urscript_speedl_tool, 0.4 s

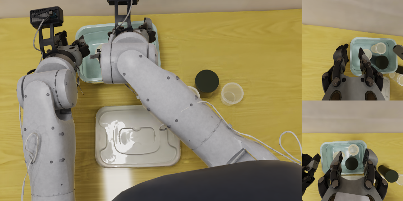R -45 854 391, -2 76 64, 100 0 4, 64. L -192 880 369, 3 69 72, 98 -15 10, 29. Camera 1008, 0 97 24, 100 0 0

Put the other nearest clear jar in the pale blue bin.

halt
